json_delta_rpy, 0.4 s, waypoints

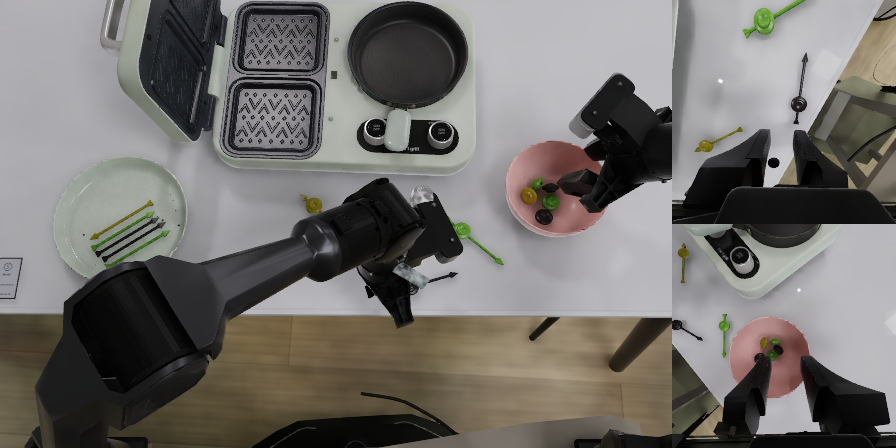R 348 -277 92, 31 34 -89, 75 -66 1, 35. L 230 -26 48, 2 -2 -100, -95 -31 -2, 24. Camera 2 -4 857, 34 4 -94, 0 -100 -4

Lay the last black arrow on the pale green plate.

{"right": {"position": {"x": 1.7, "y": 4.9, "z": 5.8}, "rotation": {"roll": 2.2, "pitch": -0.5, "yaw": -1.2}, "grip": 0.44}, "left": {"position": {"x": -3.2, "y": -35.6, "z": 8.1}, "rotation": {"roll": -1.1, "pitch": -0.4, "yaw": -0.5}, "grip": 0.30}}
